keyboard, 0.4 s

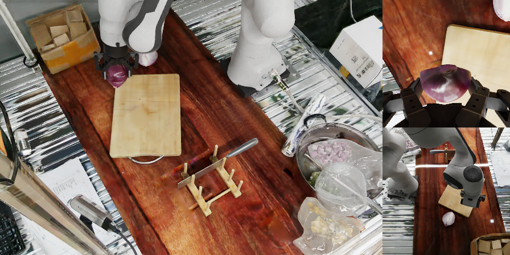R -226 868 675, -14 98 -12, 96 16 21, 68. Camera 1000, 2 88 48, 100 -2 0

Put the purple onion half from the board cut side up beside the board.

> a15 f3 w20 i11 q1 j3 x40
